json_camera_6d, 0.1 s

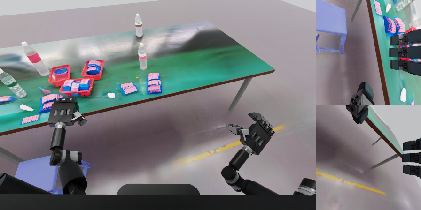R 473 121 876, -20 3 98, -97 9 -20, 114, tips -112 -41 144, -161 -174 131, -137 -196 130, -110 -215 123. L -465 78 880, -9 59 80, -77 -55 32, 75, tips -112 56 137, -131 140 138, -105 159 138, -80 177 129. Base. Camera 823, 0 -66 -75
{"right": {"position": [0.473, 0.121, 0.876], "rotation": [0.096, 0.995, -0.013, -0.975, 0.091, -0.204], "gripper": 0.114, "thumb": [-0.112, -0.041, 0.144], "index": [-0.161, -0.174, 0.131], "middle": [-0.137, -0.196, 0.130], "ring": [-0.110, -0.215, 0.123]}, "left": {"position": [-0.465, 0.078, 0.880], "rotation": [-0.627, 0.591, -0.508, -0.773, -0.550, 0.316], "gripper": 0.075, "thumb": [-0.112, 0.056, 0.137], "index": [-0.131, 0.140, 0.138], "middle": [-0.105, 0.159, 0.138], "ring": [-0.080, 0.177, 0.129]}, "base": [0.000, 0.000, 0.000]}

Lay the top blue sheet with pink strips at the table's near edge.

{"right": {"position": [0.473, 0.121, 0.876], "rotation": [0.095, 0.995, -0.012, -0.975, 0.091, -0.204], "gripper": 0.114, "thumb": [-0.112, -0.040, 0.144], "index": [-0.161, -0.173, 0.131], "middle": [-0.137, -0.196, 0.130], "ring": [-0.109, -0.214, 0.123]}, "left": {"position": [-0.466, 0.078, 0.880], "rotation": [-0.627, 0.590, -0.509, -0.773, -0.551, 0.314], "gripper": 0.074, "thumb": [-0.112, 0.056, 0.137], "index": [-0.131, 0.140, 0.138], "middle": [-0.106, 0.160, 0.138], "ring": [-0.081, 0.178, 0.129]}, "base": [0.010, -0.001, -0.016]}
